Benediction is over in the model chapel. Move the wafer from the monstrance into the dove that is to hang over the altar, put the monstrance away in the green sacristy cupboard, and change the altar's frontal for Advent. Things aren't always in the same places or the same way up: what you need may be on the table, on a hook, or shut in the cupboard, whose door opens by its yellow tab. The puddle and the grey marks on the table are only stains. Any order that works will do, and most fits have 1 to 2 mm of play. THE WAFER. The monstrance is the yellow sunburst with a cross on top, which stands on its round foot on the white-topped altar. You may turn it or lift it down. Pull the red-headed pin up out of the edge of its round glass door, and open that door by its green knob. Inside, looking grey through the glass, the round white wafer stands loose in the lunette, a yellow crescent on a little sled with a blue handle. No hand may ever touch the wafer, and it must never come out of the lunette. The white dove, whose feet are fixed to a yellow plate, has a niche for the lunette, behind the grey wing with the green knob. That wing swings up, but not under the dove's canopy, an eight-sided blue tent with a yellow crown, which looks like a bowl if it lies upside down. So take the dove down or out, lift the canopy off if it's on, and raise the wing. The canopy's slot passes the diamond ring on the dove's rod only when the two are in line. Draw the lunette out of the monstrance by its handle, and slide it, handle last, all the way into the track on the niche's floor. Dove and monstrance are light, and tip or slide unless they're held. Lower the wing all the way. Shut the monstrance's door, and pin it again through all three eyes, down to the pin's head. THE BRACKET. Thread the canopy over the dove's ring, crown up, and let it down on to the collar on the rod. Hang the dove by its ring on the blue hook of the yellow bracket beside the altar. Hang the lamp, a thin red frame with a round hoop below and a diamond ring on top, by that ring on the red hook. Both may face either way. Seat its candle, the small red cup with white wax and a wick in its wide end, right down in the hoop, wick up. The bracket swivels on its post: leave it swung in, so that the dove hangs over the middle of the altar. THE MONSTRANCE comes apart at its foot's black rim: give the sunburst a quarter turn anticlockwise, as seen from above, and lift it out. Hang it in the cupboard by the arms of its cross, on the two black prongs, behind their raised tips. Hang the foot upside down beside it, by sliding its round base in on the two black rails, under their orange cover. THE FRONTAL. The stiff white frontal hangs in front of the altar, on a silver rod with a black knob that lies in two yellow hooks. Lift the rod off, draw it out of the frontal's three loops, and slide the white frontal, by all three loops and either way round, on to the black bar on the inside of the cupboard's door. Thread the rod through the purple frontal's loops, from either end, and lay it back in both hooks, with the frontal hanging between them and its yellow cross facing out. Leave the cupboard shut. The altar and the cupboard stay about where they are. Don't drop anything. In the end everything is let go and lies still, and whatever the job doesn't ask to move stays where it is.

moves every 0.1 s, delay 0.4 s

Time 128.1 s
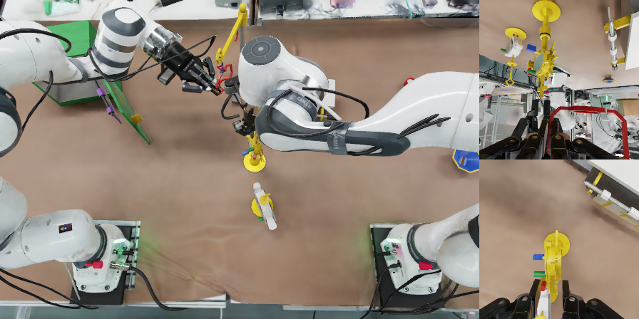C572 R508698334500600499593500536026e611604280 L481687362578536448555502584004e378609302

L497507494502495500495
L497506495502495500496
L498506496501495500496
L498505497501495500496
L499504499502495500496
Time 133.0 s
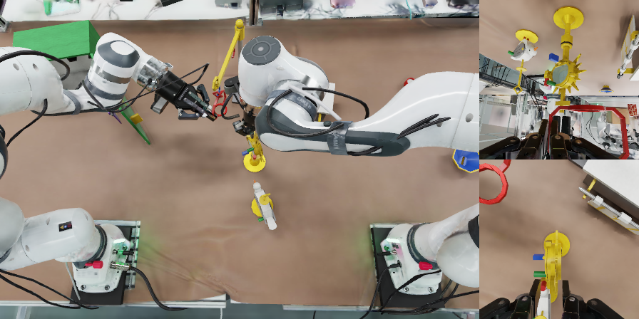C572 R508698334500600499593500536026e611604280 L478695346581538455545508589004e382601287

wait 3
L501499500503496499496
L502498501505492498496
L501497498505493499496
L498496494504495501496
L497495492502498501496
L497494493
L497495491
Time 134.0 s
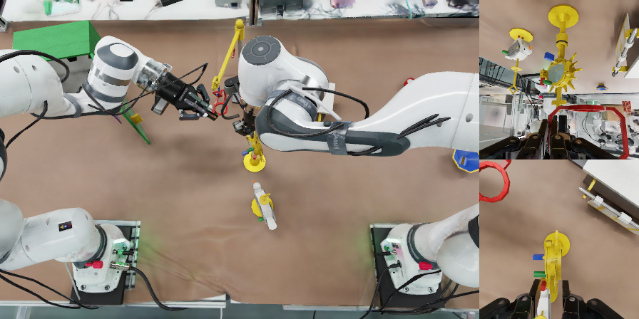C572 R508698334500600499593500536026e611604280 L478695346584537460542504591004e382600285

L497495489
L497495488
L497494487
L497493488
L498493488
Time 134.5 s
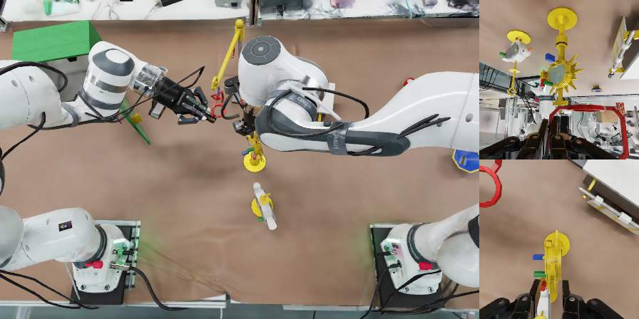C572 R508698334500600499593500536026e611604280 L477695344584540464539502592004e384598278

L498493488
L498492489
L499492491
L500492494
L500492496
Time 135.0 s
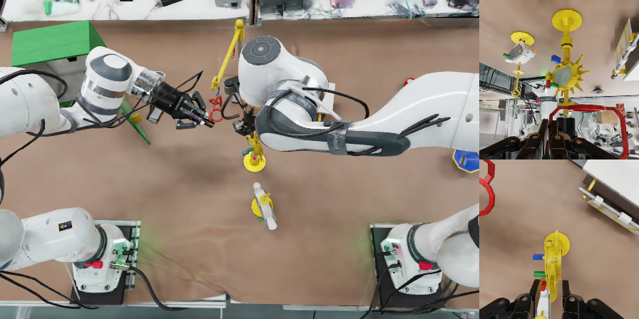C572 R508698334500600499593500536026e611604280 L476695340584540464538502592004e385597274

L501492497
L501491498
L501491498
L502491498
L502491498
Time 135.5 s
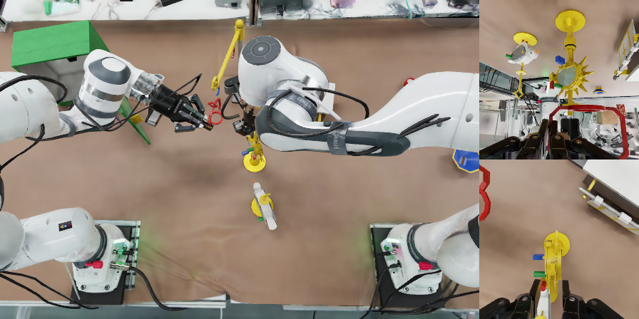C572 R508698334500600499593500536026e611604280 L475695338584541465538502593004e386597272

L502491497
L502491497
L502491497
L502492498
L502492498
L501493499
L501493499
L501493499
L501494500
L501494500
L501494500
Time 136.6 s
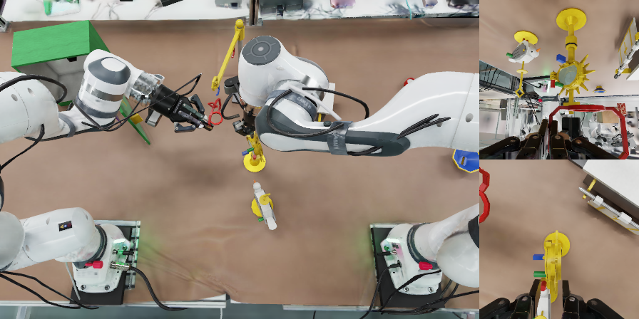C572 R508698334500600499593500536026e611604280 L475695338584540464538502592004e386597271

L501494500
L501494500
L501494500
L501495500
L501496501
L500497502
L500497502
L500497502
L501497502
L501498502
L501498502
L501498502
L501498502
L501498502
L501498502
L501498502
L501498502
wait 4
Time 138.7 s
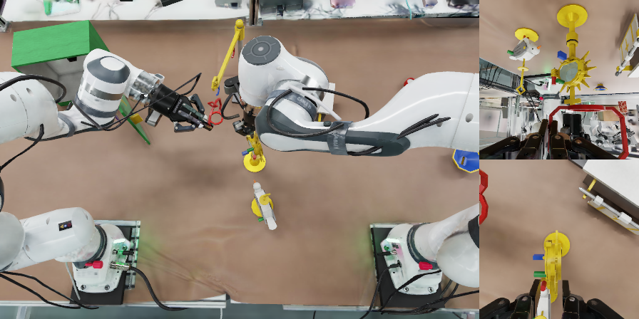C572 R508699334500600499593500536026e611604280 L475693338585539463539502592004e386597271

hold
L490502502
L480502505
L471503508500499501496
L465506508
L466507510
L469508511
L480507518
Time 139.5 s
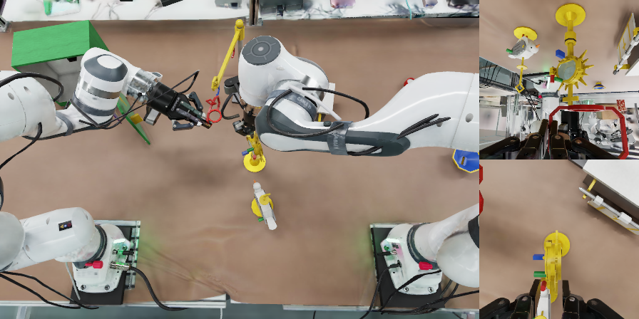C572 R508699334500600499593500536026e611604280 L474692339585538464538502593004e386597271

L490506526
L501505536
L508506544
L512508550
L514510552
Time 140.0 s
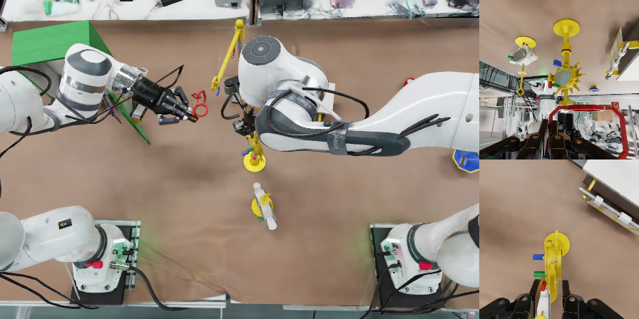C572 R508699334500600499593500536026e611604280 L464693344586539466536502593004e384597272

L517510552
L518510551
L521509547
L523508542
L524507531
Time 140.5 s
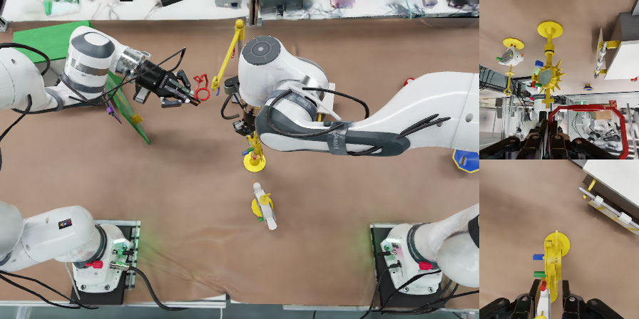C572 R508699334500600499593500536026e611604280 L465692357586539466537501593004e379600284

L523507521
L524506511
L524506504
L524505501
L523504500
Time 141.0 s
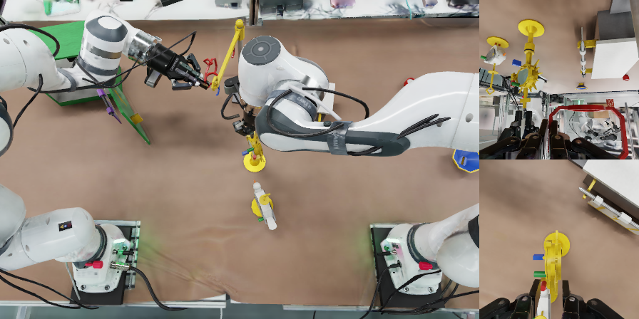C572 R508699334500600499593500536026e611604280 L472692373586537465537501593004e376607299

L521504501
L515504503
L513504504
L513504504
L514503504
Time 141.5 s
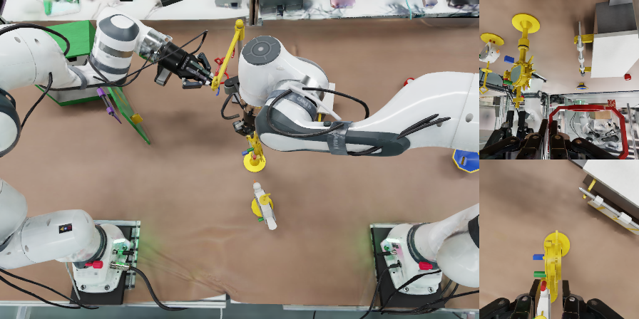C572 R508699334500600499593500536026e611604280 L480693373585538464539502592004e378608302

L516503504
L517503504
L514502504
L511502505
L508502506
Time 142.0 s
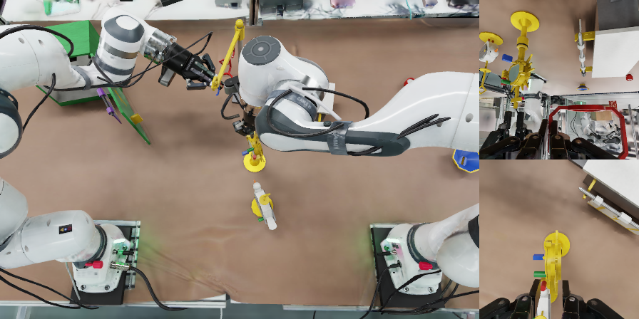C572 R508699334500600499593500536026e611604280 L483693372584539463539502592004e379609302

L507502506
L507503506
L506502505
L505502504
L505501504
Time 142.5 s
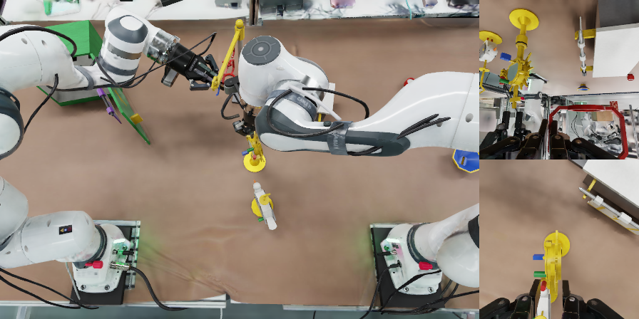C572 R508699334500600499593500536026e611604280 L485693371584539463539502592004e380609302

L505501504
L505501504
L505501504
L505501503
L504501503
L502500502
hold
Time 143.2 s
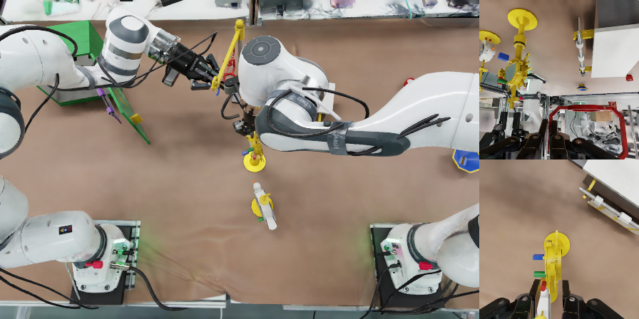C572 R508699334500600499593500536026e611604280 L485693372584539464539502592004e380609303

hold
hold
hold
hold
hold
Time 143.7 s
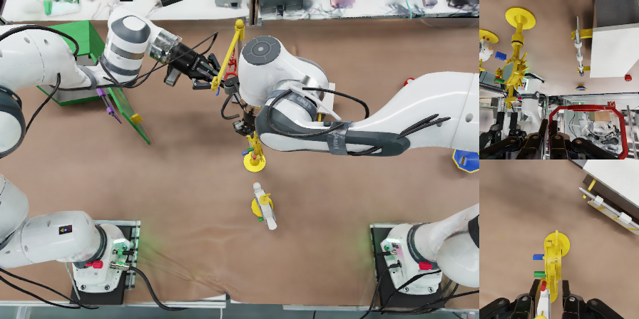C572 R508699334500600499593500536026e611604280 L486693372585539464538502592004e380610304

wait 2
L500501503500499499497
L502502505
L503502507
L504502508501499499497
L505502509
L505503509
L505503509
